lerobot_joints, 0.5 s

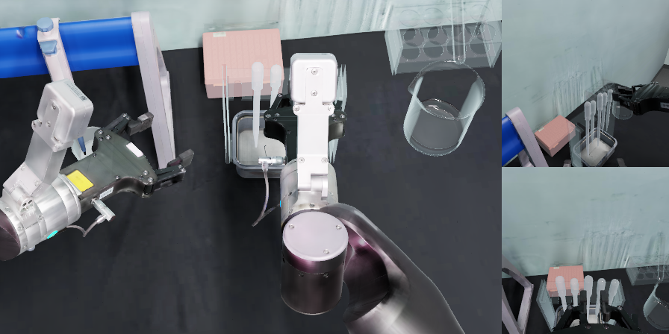R joints 36 14 -40 -103 55 39 -65, 583 -69 256, 94 -5 -34, -5 -100 0, 17. L joints -51 56 56 -105 -65 25 -9, 529 92 251, 63 -68 -37, -74 -68 0, 59. Camera 85 10 1064, 45 -2 -89, -4 -100 0
{"right_j1.pos": 35.5, "right_j2.pos": 13.6, "right_j3.pos": -40.3, "right_j4.pos": -103.1, "right_j5.pos": 55.0, "right_j6.pos": 38.6, "right_j7.pos": -65.2, "right_grip.pos": 25, "left_j1.pos": -51.1, "left_j2.pos": 55.6, "left_j3.pos": 55.6, "left_j4.pos": -104.8, "left_j5.pos": -65.4, "left_j6.pos": 24.5, "left_j7.pos": -8.6, "left_grip.pos": 85}

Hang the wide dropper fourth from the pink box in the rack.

{"right_j1.pos": 22.2, "right_j2.pos": 23.1, "right_j3.pos": -28.9, "right_j4.pos": -120.1, "right_j5.pos": 56.1, "right_j6.pos": 44.7, "right_j7.pos": -61.6, "right_grip.pos": 86, "left_j1.pos": -51.1, "left_j2.pos": 55.6, "left_j3.pos": 55.6, "left_j4.pos": -104.8, "left_j5.pos": -65.4, "left_j6.pos": 24.5, "left_j7.pos": -8.6, "left_grip.pos": 87}
